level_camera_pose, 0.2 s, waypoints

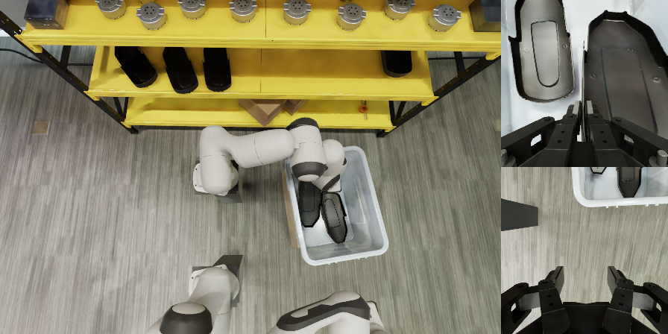R 325 958 -292, -1 100 0, 99 0 11, 50. L 410 1442 211, 1 96 -28, -100 -1 -7, 6. Camera 1648, 0 97 23, 100 0 0
R581740177499600500599500511050 L603860303501596472400499493006

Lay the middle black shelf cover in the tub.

R581740177500600500599500511050 L604873302501595470400500495000
